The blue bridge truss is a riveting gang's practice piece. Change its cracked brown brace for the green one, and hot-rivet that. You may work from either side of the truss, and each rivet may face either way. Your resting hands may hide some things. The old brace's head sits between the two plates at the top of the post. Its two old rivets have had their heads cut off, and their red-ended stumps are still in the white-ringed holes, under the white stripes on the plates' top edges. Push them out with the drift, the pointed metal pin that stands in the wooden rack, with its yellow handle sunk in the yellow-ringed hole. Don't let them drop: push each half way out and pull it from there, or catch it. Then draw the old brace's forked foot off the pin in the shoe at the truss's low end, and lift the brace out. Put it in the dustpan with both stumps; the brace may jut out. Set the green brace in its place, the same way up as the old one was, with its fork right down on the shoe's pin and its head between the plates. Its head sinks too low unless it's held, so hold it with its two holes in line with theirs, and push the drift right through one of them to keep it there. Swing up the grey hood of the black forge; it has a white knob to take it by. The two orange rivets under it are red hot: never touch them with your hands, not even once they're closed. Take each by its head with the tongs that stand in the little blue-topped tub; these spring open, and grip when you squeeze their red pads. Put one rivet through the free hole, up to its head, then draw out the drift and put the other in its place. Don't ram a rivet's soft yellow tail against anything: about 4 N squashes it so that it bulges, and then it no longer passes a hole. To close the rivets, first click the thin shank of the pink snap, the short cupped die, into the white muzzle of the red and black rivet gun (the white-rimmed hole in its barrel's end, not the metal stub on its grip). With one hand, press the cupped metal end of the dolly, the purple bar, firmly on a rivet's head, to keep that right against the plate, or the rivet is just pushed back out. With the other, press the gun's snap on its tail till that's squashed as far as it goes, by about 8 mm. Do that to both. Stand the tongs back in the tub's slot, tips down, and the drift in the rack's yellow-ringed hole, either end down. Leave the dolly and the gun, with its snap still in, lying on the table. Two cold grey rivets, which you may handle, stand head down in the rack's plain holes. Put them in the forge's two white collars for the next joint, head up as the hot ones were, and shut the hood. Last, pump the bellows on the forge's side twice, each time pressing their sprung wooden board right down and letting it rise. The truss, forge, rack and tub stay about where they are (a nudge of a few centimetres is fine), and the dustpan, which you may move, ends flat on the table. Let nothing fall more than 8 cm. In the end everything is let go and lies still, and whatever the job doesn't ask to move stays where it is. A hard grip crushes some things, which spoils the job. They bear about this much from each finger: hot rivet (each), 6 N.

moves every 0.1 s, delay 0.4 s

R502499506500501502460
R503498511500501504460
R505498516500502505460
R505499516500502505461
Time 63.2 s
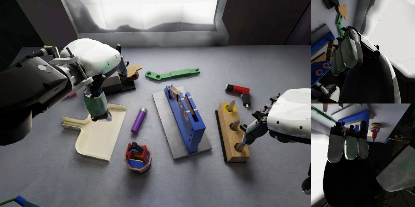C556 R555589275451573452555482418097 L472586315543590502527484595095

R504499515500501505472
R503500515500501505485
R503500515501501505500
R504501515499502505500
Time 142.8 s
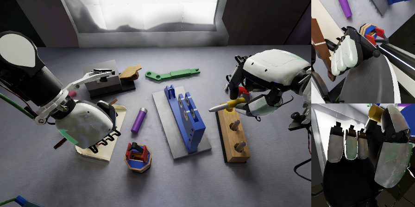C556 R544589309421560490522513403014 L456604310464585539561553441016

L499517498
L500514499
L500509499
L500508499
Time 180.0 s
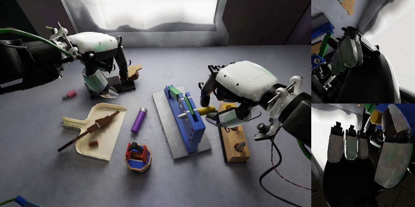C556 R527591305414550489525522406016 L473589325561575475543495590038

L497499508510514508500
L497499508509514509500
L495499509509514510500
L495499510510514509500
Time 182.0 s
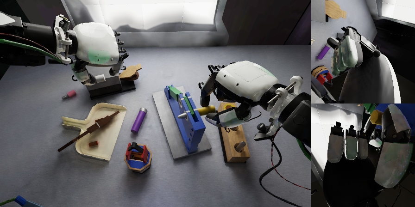C556 R527591305414550489525522406016 L461590335504599490590501543039

L498498504502502502500
L498498504502502502500
L498499504501502503500
L498498505501502502500
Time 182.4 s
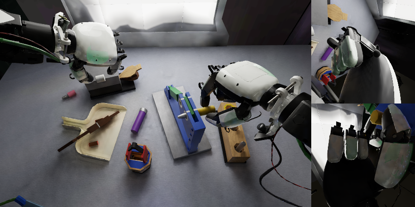C556 R527591305414550489525522406016 L459590336500600492591504540039

L499498504502501501500
L501498503
hold
hold
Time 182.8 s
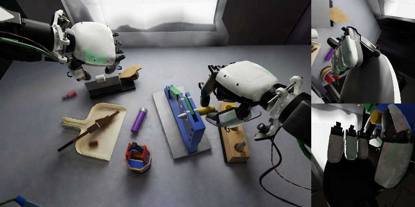C556 R527591305414550489525522406016 L458590337496600493592506538039

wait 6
L499508501
L498514503
L498518502
L497514500
L499511499
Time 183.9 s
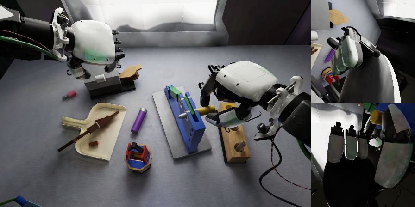C556 R527591305414550489525522406016 L458589338495600495592506538039

L499510500
L498511501
L498508500
L499508500
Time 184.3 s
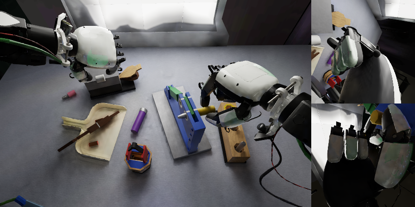C556 R527591305414550489525522406016 L457593340495600496593506537039

L499508500
L498510500
L499508499
L499505499
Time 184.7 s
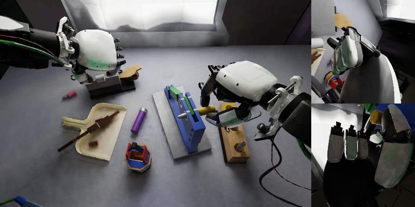C556 R527591305414550489525522406016 L457596340495600496593506537039

L500502499
L500502499
L500502499
L499502499
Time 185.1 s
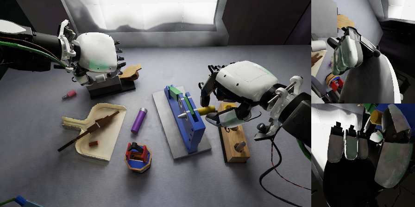C556 R527591305414550489525522406016 L457598341495600496592506538039

hold
hold
hold
L500500499499500500472
L500500499499500500472
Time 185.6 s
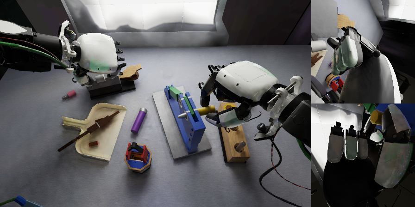C556 R527591305414550489525522406016 L457599341495600495593506537039

L501499500500500500481
L501499501500500500491
L500499500500500500491
L500500500500500500491
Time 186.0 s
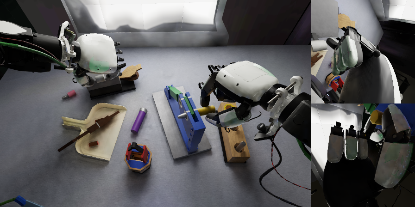C556 R527591305414550489525522406016 L457599340495600495592506538029

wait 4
L497490507504500501490
L495481513508500503490
L494476521510500503490
L493475525511499502490
L492479527511499502490
L493483528511499502490
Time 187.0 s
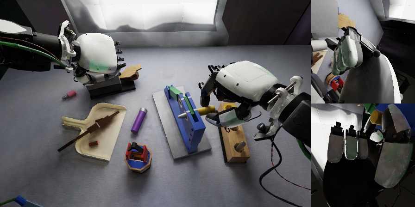C556 R527591305414550489525522406016 L456598341494600496593507537024

L493487528510499502490
L493491528510499502490
L493495528509499502490
L492499529509499503490
